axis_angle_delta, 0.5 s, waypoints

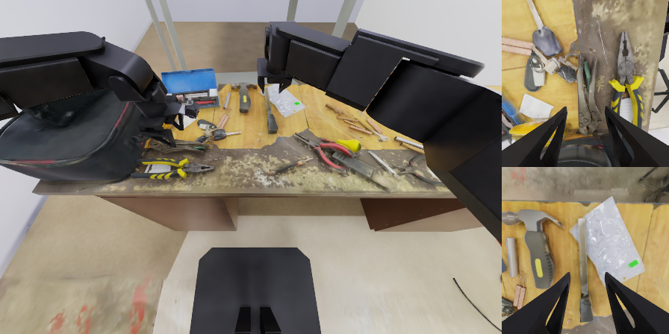R 723 -47 62, 23 1 -97, 2 -100 0, 51. L 529 229 57, -2 -13 -99, -99 14 0, 58. Base. Camera 220 25 418, 50 -1 -87, 0 -100 0

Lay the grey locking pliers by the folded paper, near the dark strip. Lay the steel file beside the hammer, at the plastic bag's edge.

right position: -3.4 -3.4 4.6; rotation: 0.25 -0.76 0.60 1.0; gripper: 6.5
left position: -2.2 -2.9 4.6; rotation: -0.30 -0.73 -0.62 1.3; gripper: 6.5
base: 0.0 0.0 -0.3
